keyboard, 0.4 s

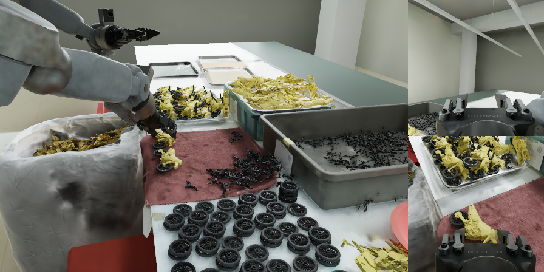R -112 391 916, 21 69 69, 96 1 -30, 57. L -150 112 984, 70 -15 -70, -71 -6 -70, 50. Camera 421, 0 39 92, 100 0 0

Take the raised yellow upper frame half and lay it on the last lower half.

R> f5 w1 x7
